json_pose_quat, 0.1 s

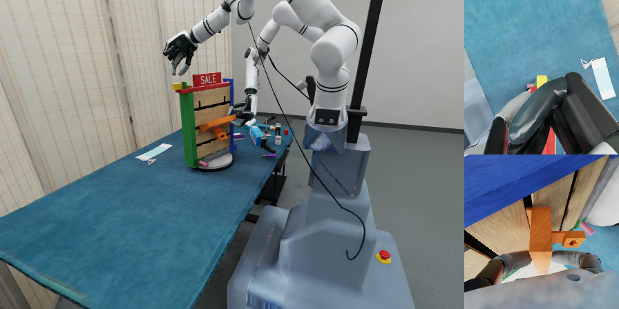R 387 -33 213, 79 46 -40, -54 22 -81, 22, tips -2 96 120, -15 115 149, -15 87 76, -34 79 72, -51 80 66. L 528 126 407, 8 25 -96, 93 -37 -2, 29, tips 2 92 123, 21 121 149, 21 87 84, 37 78 73, 54 80 67. Camera 1 906 486, 34 -85 -40, -93 -37 -1
{"right": {"position": [0.387, -0.033, 0.213], "rotation": [0.526, -0.606, 0.578, -0.150], "gripper": 0.022, "thumb": [-0.002, 0.096, 0.120], "index": [-0.015, 0.115, 0.149], "middle": [-0.015, 0.087, 0.076], "ring": [-0.034, 0.079, 0.072], "little": [-0.051, 0.080, 0.066]}, "left": {"position": [0.528, 0.126, 0.407], "rotation": [0.081, -0.822, -0.554, -0.105], "gripper": 0.029, "thumb": [0.002, 0.092, 0.123], "index": [0.021, 0.121, 0.149], "middle": [0.021, 0.087, 0.084], "ring": [0.037, 0.078, 0.073], "little": [0.054, 0.080, 0.067]}}

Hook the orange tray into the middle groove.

{"right": {"position": [0.385, -0.033, 0.205], "rotation": [0.541, -0.605, 0.552, -0.192], "gripper": 0.000, "thumb": [-0.002, 0.095, 0.120]}, "left": {"gripper": 0.034, "index": [0.021, 0.120, 0.149], "ring": [0.037, 0.078, 0.072]}}
